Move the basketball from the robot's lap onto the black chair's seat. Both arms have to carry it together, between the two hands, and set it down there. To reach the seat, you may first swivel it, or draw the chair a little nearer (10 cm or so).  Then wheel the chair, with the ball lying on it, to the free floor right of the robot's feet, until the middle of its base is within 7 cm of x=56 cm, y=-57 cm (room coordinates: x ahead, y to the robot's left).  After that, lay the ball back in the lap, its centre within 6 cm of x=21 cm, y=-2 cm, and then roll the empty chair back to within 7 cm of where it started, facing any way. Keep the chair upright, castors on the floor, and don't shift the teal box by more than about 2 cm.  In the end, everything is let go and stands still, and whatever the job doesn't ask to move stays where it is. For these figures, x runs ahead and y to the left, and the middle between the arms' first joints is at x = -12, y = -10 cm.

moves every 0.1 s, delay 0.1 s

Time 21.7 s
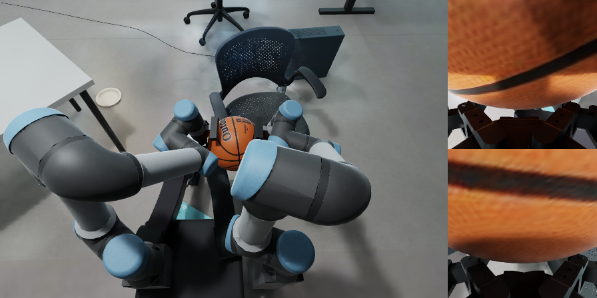C559 R544738396478597508503493600085 L488737399521597514496515401085

R509504512502497501500 L517503506502498499500
R509504512502497502500 L517503505502497499500
R508504512502497502500 L517503505501497499500
R508504512502496501500 L517503505502497499500
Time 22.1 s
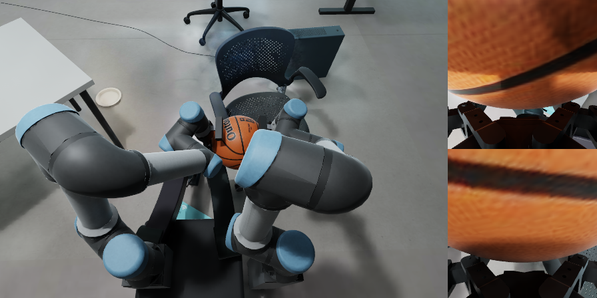C559 R548739400477597509500491600085 L492738401520596517500517402085

R508504512502496501500 L517503505502498499500
R509505512502496501500 L518503505502497498500
R508505512502497501500 L518503505502497498500
R508505512502497501500 L518503505502497499500
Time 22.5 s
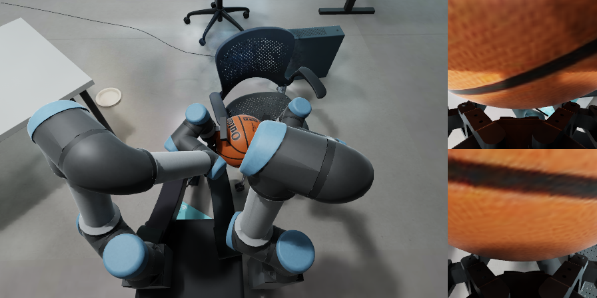C559 R552741404477597510495489599085 L496740402520596520505519402085

R508505511502497501500 L517503505502498499500
R508505511502496502500 L518503505502498499500
R508505511502496501500 L518503504502497498500
R508505512502496501500 L518503504502497499500
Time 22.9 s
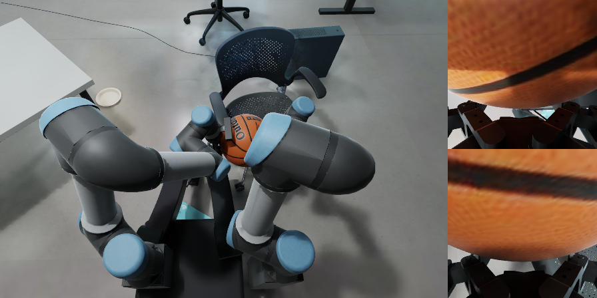C559 R556743408476597511491487599085 L500742404519596522508521403085

R508505511502496501500 L518503504502497499500
R508505511502496502500 L518503505502497499500
R507505511502496501500 L518503505502497498500
R507506511502496501500 L518503505503497498500
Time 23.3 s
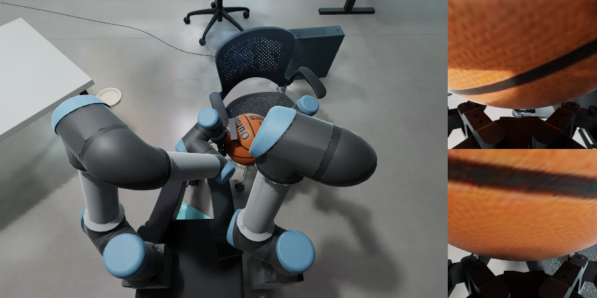C559 R560745412476596512486484598085 L505744405517595525513523403085

R507506511502496501500 L518504505503497499500
R508506511501496501500 L519504504503496499500
R508506511501496501500 L519504505502496499500
R508506511502495501500 L519503505502496498500
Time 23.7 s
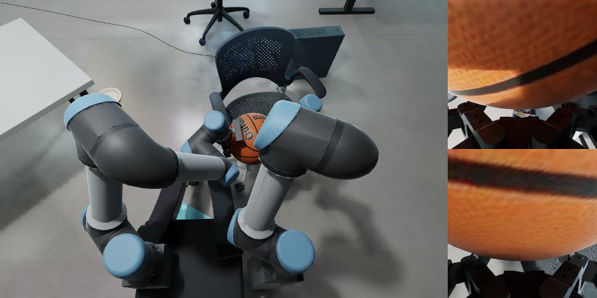C559 R564747416476596513482483597085 L509746406516595528518526405085

R507506510502496502500 L518503505502497498500
R506506511502496502500 L518503505503497498500
R506507511501496501500 L518503506503497499500
R506507512502495501500 L518503506503497499500
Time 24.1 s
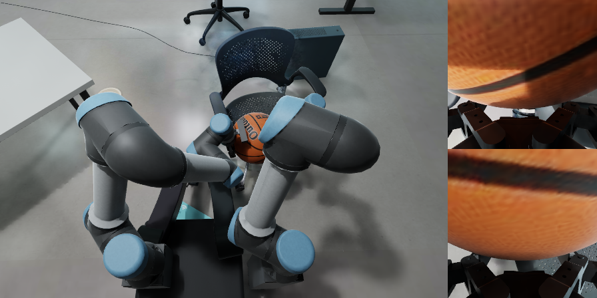C559 R568749420474596514477480595085 L513749408515594531522528407085

R506507511502495501500 L518503506502497499500
R506507511502496502500 L518504506502496499500
R505507511501496501500 L518504506502496499500
R504507511501496501500 L517504506503496498500
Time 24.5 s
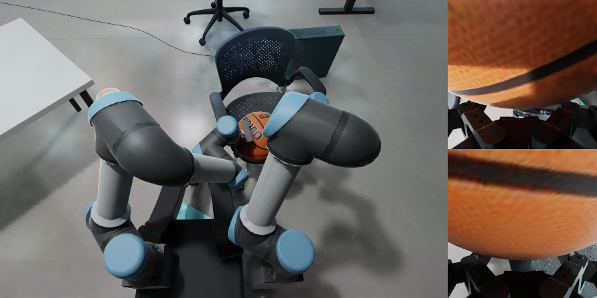C559 R571751425473595515472477593085 L517751409512593534527530408085

R504507511501496501500 L516503507503497498500
R504508512501496501500 L517503508503497498500
R504508512501496501500 L517503508503497499500
R504508512501495501500 L517504508503496499500
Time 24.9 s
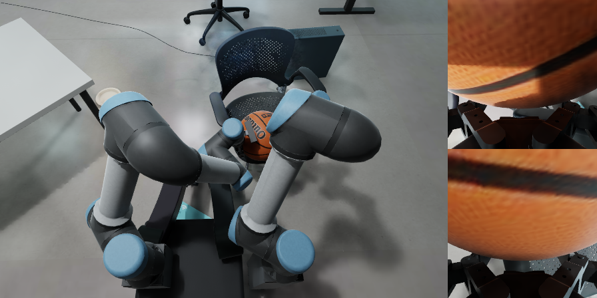C559 R574753429473595516468476592085 L521753411511592537531532411085

R503507511501496502500 L516504507502497499500
R502507512501496502500 L516504508502497498500
R502508512501496502500 L515504509502497498500
R502508513502495501500 L515504509503496498500
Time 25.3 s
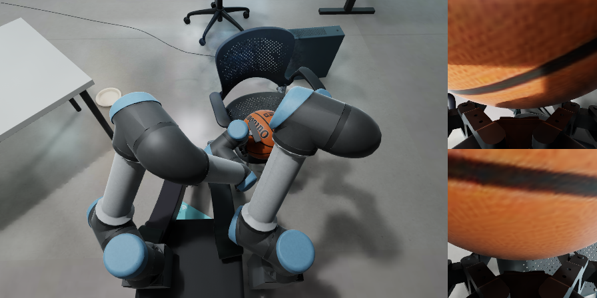C559 R576755434472595516463474589085 L524756414509592539536534413085

R502508513502496501500 L515504509503496499500
R501508513501496501500 L515504509503497499500
R501507512501496501500 L514503510502497499500
R500507512501496502500 L514503510502497498500
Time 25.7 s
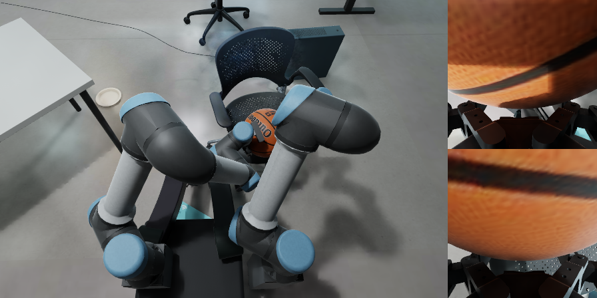C559 R579757440471594517459472587085 L528758417507591542539536415085

R500507512501496502500 L513504510502497499500
R500509513500496502500 L513504511503497499500
R500509513501496501500 L513504511503497499500
R499509513501496501500 L513504511502496498500
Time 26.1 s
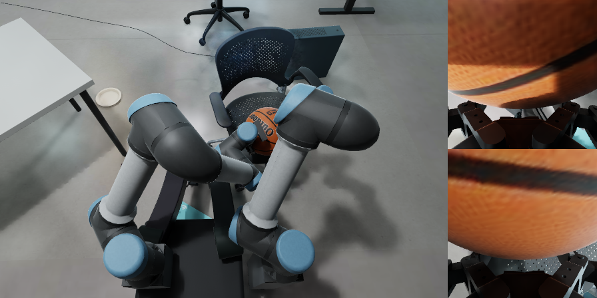C559 R580759445470594518456470584085 L530761420505590544543538418085

R499508512501496501500 L512504510502497498500
R498508513500496501500 L511503511502497499500
R497508513501496501500 L510503512503497499500
R497508514501497501500 L510504513502497499500
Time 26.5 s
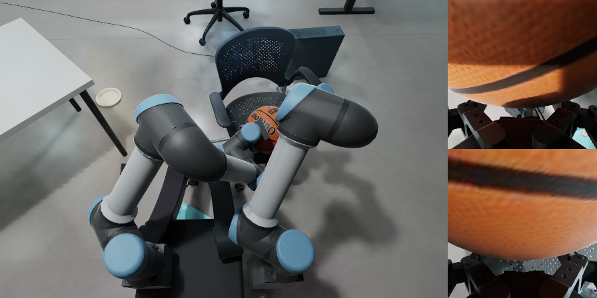C559 R581761450470593518452468582085 L533763423503589545546539420085

R497508513501497501500 L510505513502497499500
R497509514500496501500 L511504513502497499500
R497508513500496502500 L510504512503497499500
R496509513500496502500 L509503512503497498500
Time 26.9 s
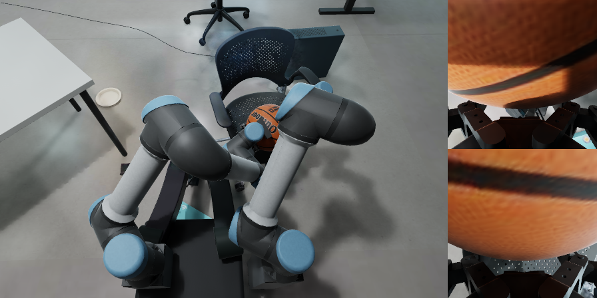C559 R582763456469593519449467579085 L535765427501588547549541423085

R495508513501497502500 L509504513502497499500
R496509514501497501500 L509504514502497499500
R496508513501497501500 L508504514502497499500
R495509513500497501500 L508504514502497498500
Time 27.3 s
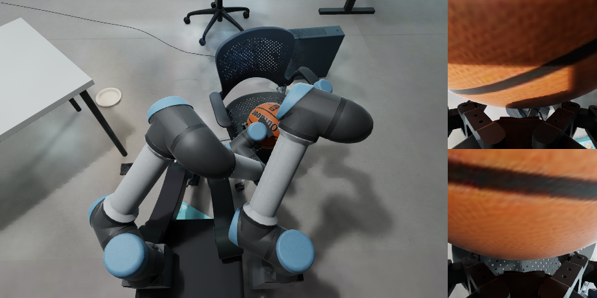C559 R583765461468593519446465577085 L536768430499587549552542426085

R495508513500497501500 L507504514502497498500
R494509513500497502500 L507504515502498499500
R493509513500497502500 L506503515502498499500
R494509514500497502500 L506503516502498499500
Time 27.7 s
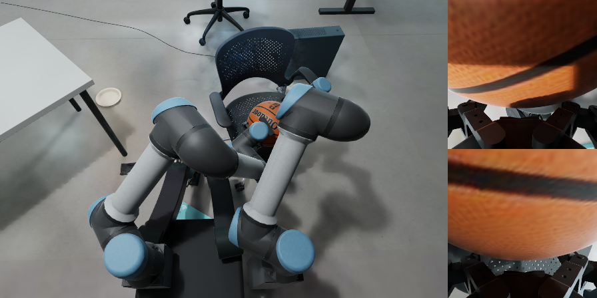C559 R583767467467592520444464575085 L538770434498587550554543428085

R493509514 L506503515502497499500
R493509513500497501500 L506504515502498499500
R493508512 L505504515501498499500
R493509512 L505504516501498498500
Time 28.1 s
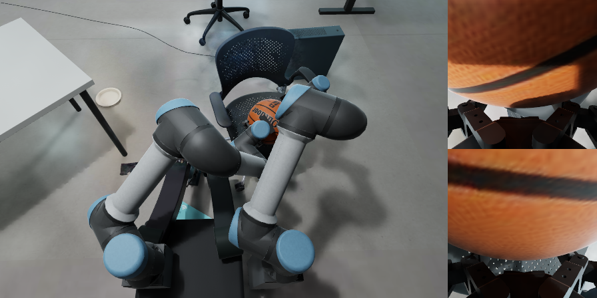C559 R583769472467592520442463573085 L538772439497586551556544430085

R493509513500498501500 L505503516
R492510513 L504503516502498499500
R492509513500498502500 L504503517
R492509513499498502500 L504504517
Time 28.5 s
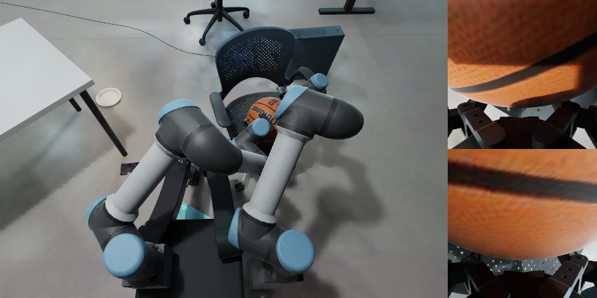C559 R583771478467592520441463572085 L539774444495585552557545431085

R492509513499498502500 L504503516501499498500
R492510513 L504503516
R492510513 L504503517
R492510513499498501500 L503504518
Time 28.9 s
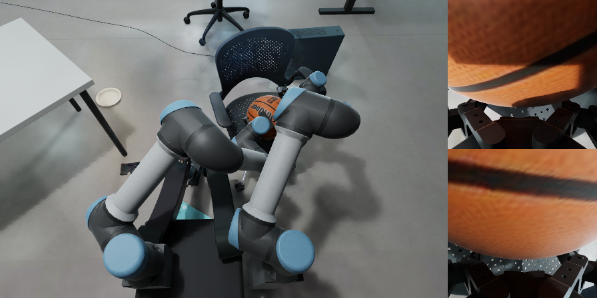C559 R582773484466592520440462571085 L539777449495585552558545432085

R492510513 L503503517501499499500
R491510513 L503503517
R492510512 L503503517
R491510512 L502503517
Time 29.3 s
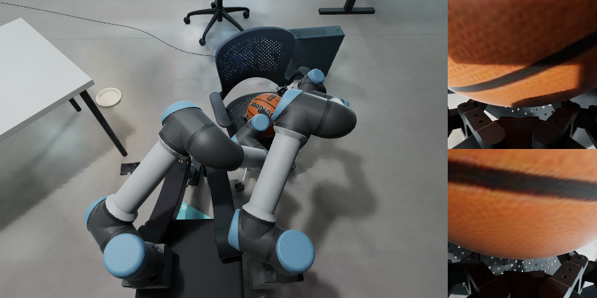C559 R582775489466592520439462570085 L538779454495585552559545433085

R491510512 L502503517
R491510511 L501502516
R491509510 L502502515
R492509508 L502501513
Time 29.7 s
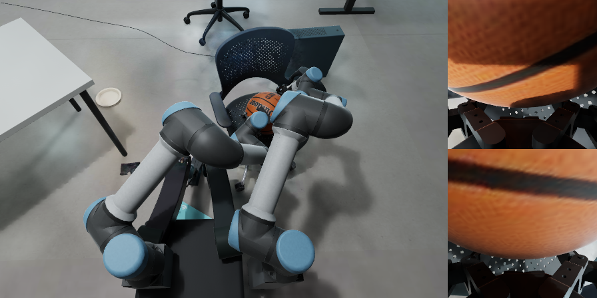C559 R581777494466592520439462570085 L538780459495585552559545433085

R492508508 L502501513
R492508506 L502501512
R492507506 L502501511
R492507503 L502500509
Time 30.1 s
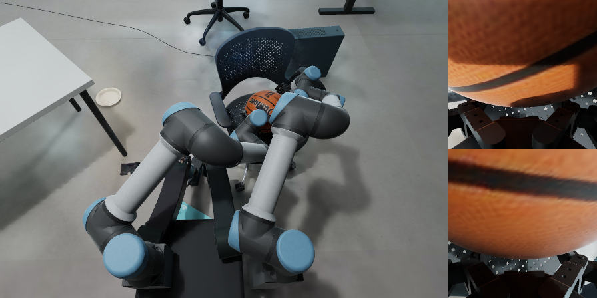C559 R581778497466592520439462570085 L537782462495585552559545433085

R492507503 L502499508
R492507503 L502500508
R492507504 L503499509
R492506503 L503499508
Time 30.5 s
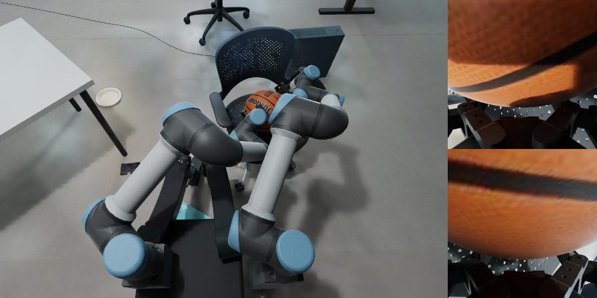C559 R580779499466592520439462570085 L537783464495585552559545433085

R492506501 L503499506
R492506501 L502499506
R492506501 L503499506
R492505502 L503498507
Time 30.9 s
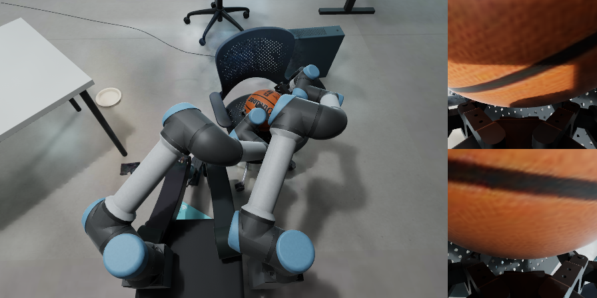C559 R580779501466592520439462570085 L537783465495585552559545433085

R493505501 L503498506
R492506500 L503498505
R492506500 L503499505
R492506500 L502499505
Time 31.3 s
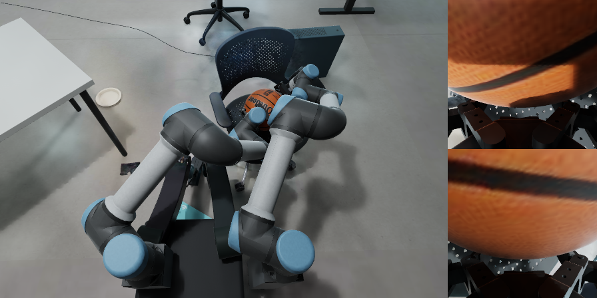C559 R580779502466592520439462570085 L536783466495585552559545433085

R492505501 L503498506
R492505500 L503498505
R493505501 L503498506
R492505499 L503498504
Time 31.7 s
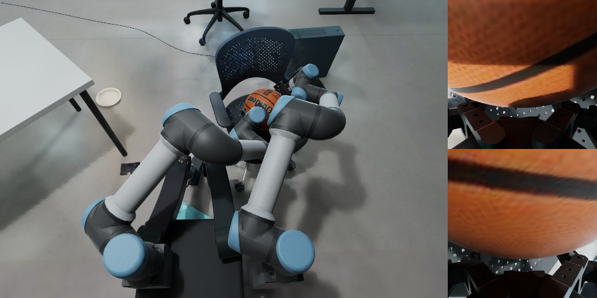C559 R580780502466592520439462570085 L536784467495585552559545433085

R492506500 L503498504
R492506499 L502499504
R492506500 L502499505
R493505500 L503499505
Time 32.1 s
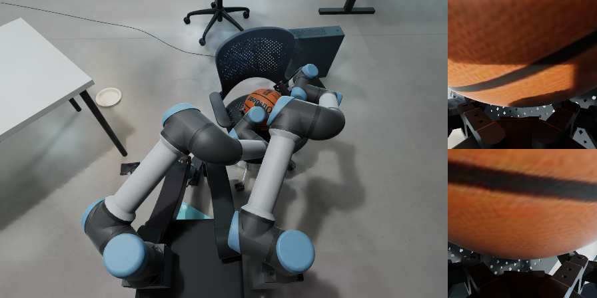C559 R579780503466592520439462570085 L536784468495585552559545433085

R493506500 L503499505
R493505499 L503498504
R493505498 L503498503
R493504498 L503497503
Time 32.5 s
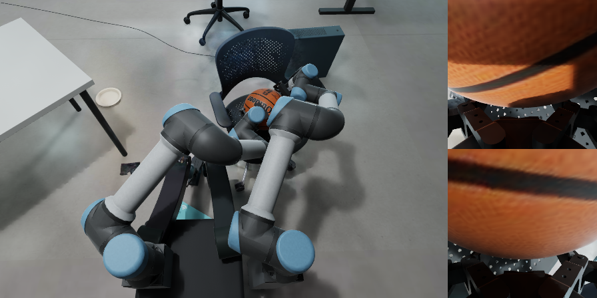C559 R579781503466592520439462570085 L536784468495585552559545433085

R493504498 L503497503
R493504498 L503497503
R493504498 L503497503
R493504498 L503497503
R493504498 L503497503
R495503499 L501499502
R498501499500500500500 L500501502500500500500
R500501501 L498501501
R502500502 L496502500
R504500504 L493502497
R507500505 L491501495
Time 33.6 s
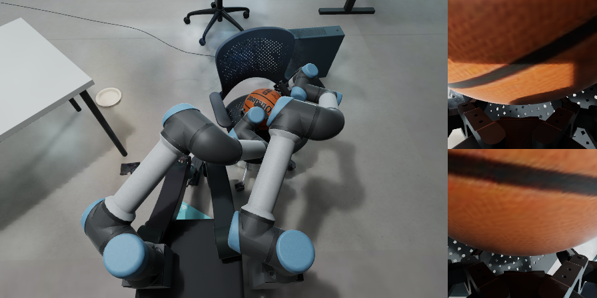C559 R580780504466592520439462570085 L535785468494585552559545433085

R512485506499505501500 L490487488501497499500
R516470506498510502500 L491473482501495497500
R518457505497515504500 L493461479501492496500
R518454506497516504500 L494460481501491495500
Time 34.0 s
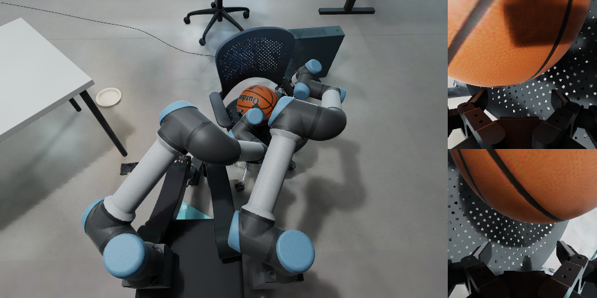C559 R584772506466592521447463576085 L532778462494585552563544436085

R516454505497519504500 L495459484501490495500
R515455504497520504500 L495460486501490495500
R514458502497522505500 L496462489501489495500
R513461501496521505500 L496465491501489494500
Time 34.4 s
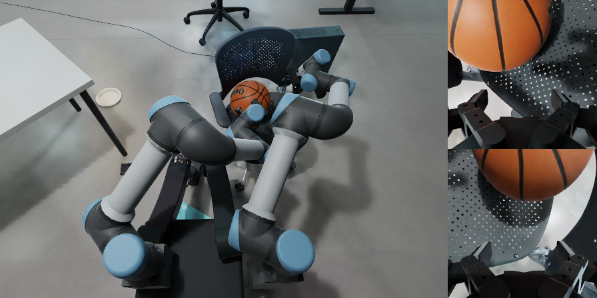C559 R589757508466591525470464588085 L531764456492585552574540446085

R512466501496522504500 L495468493502489494500
R511469500496521504500 L495470494502489494500
R511471500497522504500 L494473496501489495500
R511473499497521505500 L494474497501489495500
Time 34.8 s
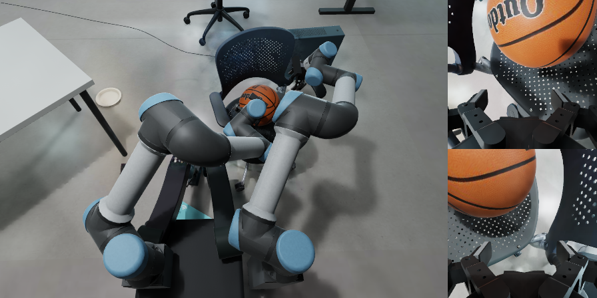C559 R592746508469591529497469595085 L529753454491584553583535458085

R511476499496521505500 L493477498501489494500
R511478499496521505500 L492478499501488494500
R511481499496521504500 L491480499501488494500
R512482499496522504500 L490481499501488494500
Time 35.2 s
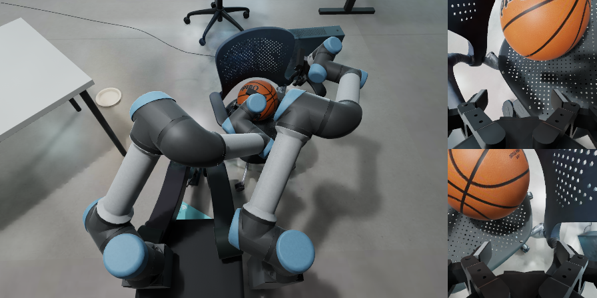C559 R596739508471590532524475594085 L527745453489584553591530471085

R513484499496521504500 L488483500502488494500
R514485500496522504500 L487485500501488494500
R514488500497520504500 L485487500501488494500
R515490500497520504500 L485489499501488494500
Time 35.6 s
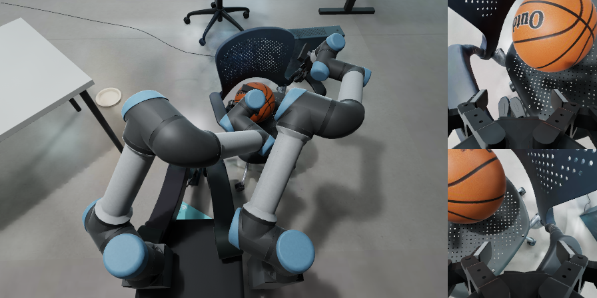C559 R599735508476591534550482585085 L523739452488584552596523485085

R511492500498514503500 L488493500501491496500
R512493500498514502500 L487495499501491496500
R513493501498514503500 L485495499501491496500
R514493501498514503500 L485495499501491496500
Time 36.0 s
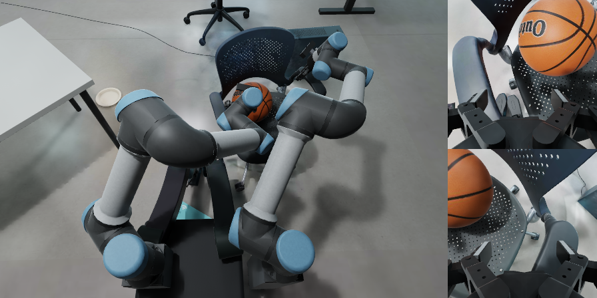C559 R603734508478591535565487575085 L519737451487584552598517497085

R514496501498513503500 L485496499501492496500
R514499501498513502500 L484498498501491495500
R516501502497514502500 L482498498501490495500
R515502502498512502500 L483500498501491495500
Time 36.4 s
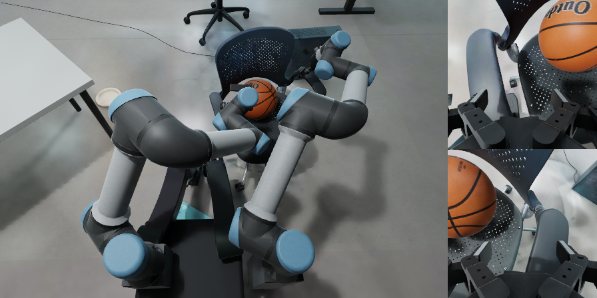C559 R607733508481592535577492563085 L514736450486584552599512508085

R515503502498511502500 L484501497501492496500
R513504501498509502500 L485501497501493497500
R512504501498509502500 L487501498500494497500
R511505501499507502500 L487501499500495497500
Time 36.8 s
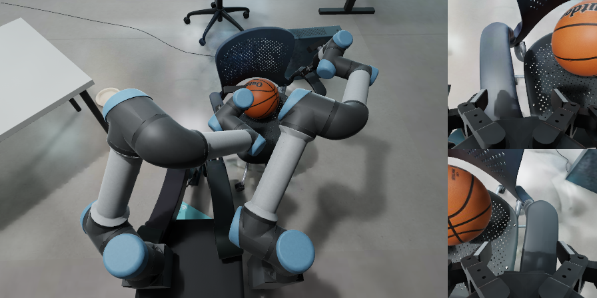C559 R611733509483592535584495553085 L509737448485584551598507517085

R509503501499505501500 L490501499500496498500
R508504501499504501500 L492500499501497499500
R508503501499504501500 L492501499501497499500
R508504501499504501500 L491501498501497498500
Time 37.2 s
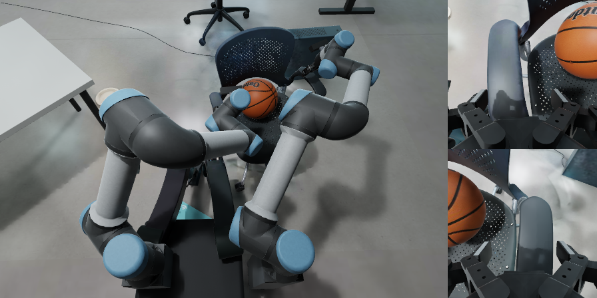C559 R614734509484592535588497548085 L507737448484584551598505521085

R507503501499504501500 L492501499500497498500
R507504500499504501500 L493501499500497498500
R507504500500503501500 L493501499500497499500
R506504500500502500500 L493501499
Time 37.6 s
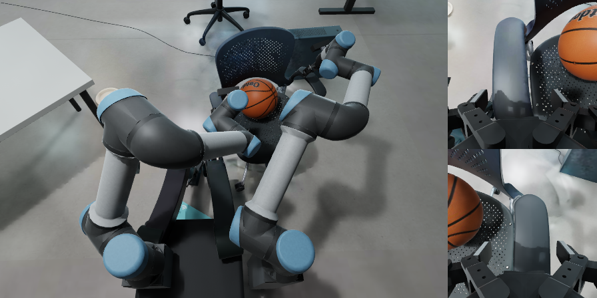C559 R616735510485592535590498544085 L505738447484585551597503525085

R506503501500502500500 L494500500500498499500
R505504500499503500500 L494500500
R505503500 L495500500500498499500
R504503500499502501500 L495501500
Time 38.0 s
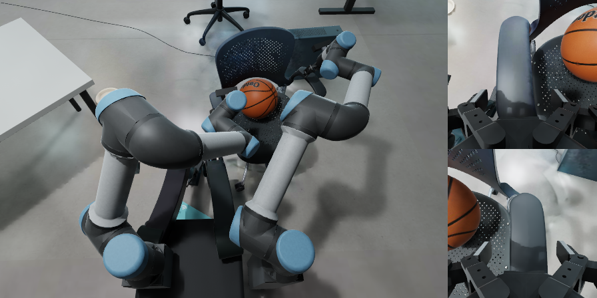C559 R617735510486593535591498542085 L503738446484585550596503526085

R504503501 L495501500501498499500
R504503500500502501500 L495501500
R504503500 L495500500
R504502500500502500500 L496500500500499499500
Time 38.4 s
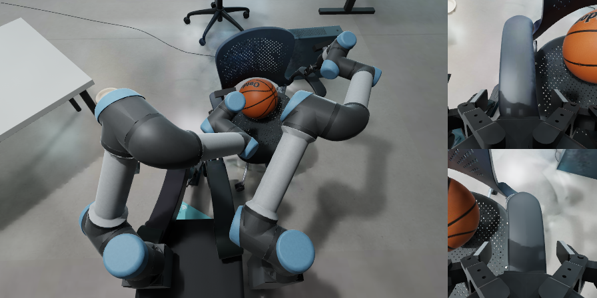C559 R618736510485593535591499541085 L502739446484585551596502528085

R504501501 L495500500
R504502500499502500500 L496500500500498499500
R504502500 L495500501
R504502500499502501500 L496500500
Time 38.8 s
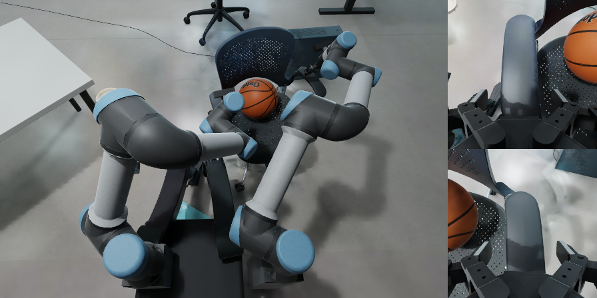C559 R618736510486593535592499539085 L501739445484585550596501529085

R504502500 L496500500500498499500
R504503500 L496500500
R504502500 L497500501
R503502500 L498500501
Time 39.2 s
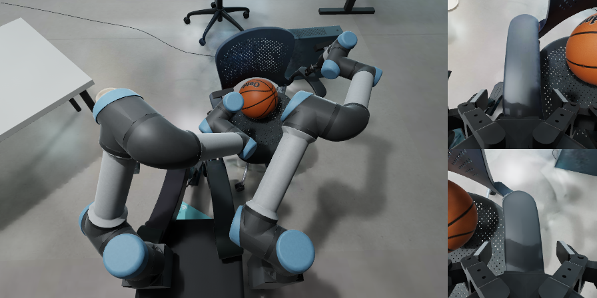C559 R619736511486593534592500538085 L500739445484585550595500531085

R502502500
R502502499
R502502499
hold
hold
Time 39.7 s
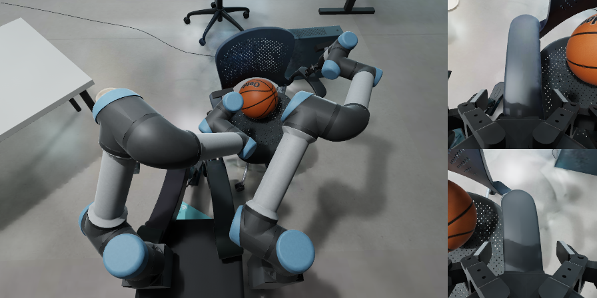C559 R619737510486593534592500538085 L500739445484585550595500531085

hold
R498505503 L501504500
R496510505 L502508501500499500500
R495511505 L503510501
R497511503 L502512500
R499510502 L502512500
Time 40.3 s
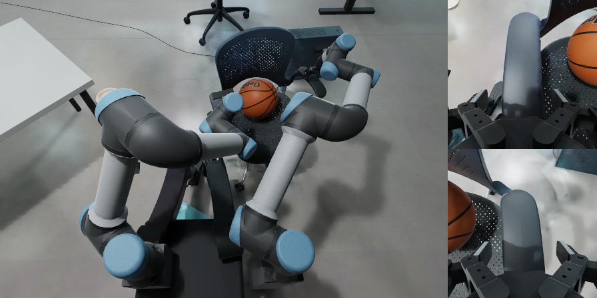C559 R618740512486593534593500538085 L501741446484585550595500532085

R499511501 L502513500
R499510501 L502512500
R500510500 L502512499
R500510500 L502511499
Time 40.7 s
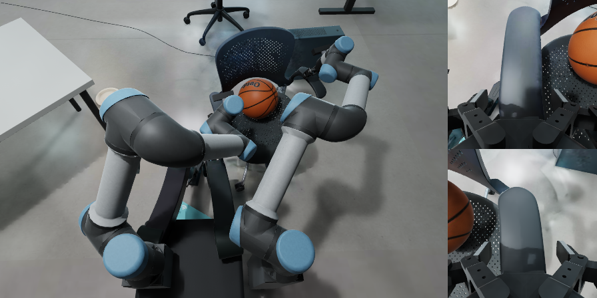C559 R619743512486593535593500538085 L501745446484585550595500532085

R499507500 L501509499
R500506500 L502508500
R501506500 L502508500
R501507501 L503509500
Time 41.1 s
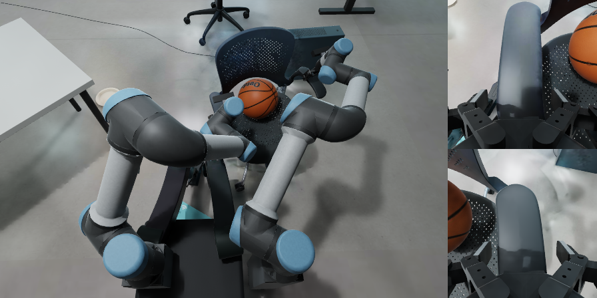C559 R619746512486593534592500538085 L501747446484585550595500532085

R501506501 L503508500
R502505501 L503507500
R502504500 L502506500
R502504500 L503506500
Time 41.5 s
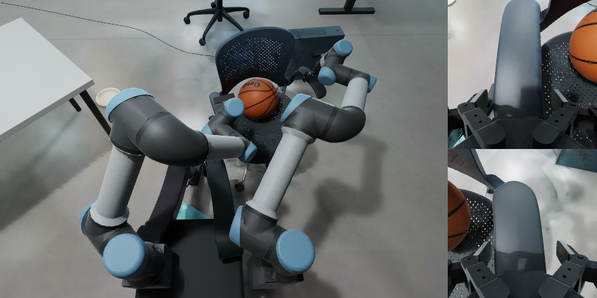C559 R619747512486593534592500538085 L502749446484585550595500532085

R501502500 L503505500
R501502501 L503504500
R502501501 L503503500
R503501501 L504503500
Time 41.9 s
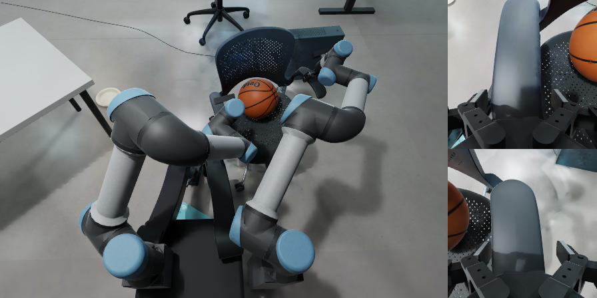C559 R620748513486593534592500538085 L502750446483585550595500532085

R503500500 L504502500
R503500501 L503501500
R502500501 L503502500
R502501501 L502502500
